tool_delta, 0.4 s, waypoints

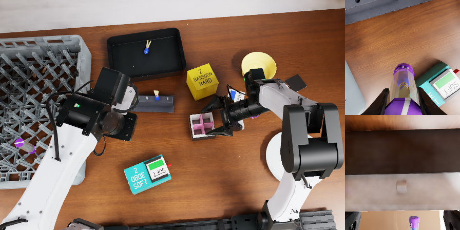R 99 851 306, -82 56 -11, 13 -1 -99, 76. L -141 707 245, 6 97 25, 96 1 -27, 26. Camera 915, -1 93 36, 100 1 0

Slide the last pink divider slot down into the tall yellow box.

R476501484500500500501 L529522504500500500474
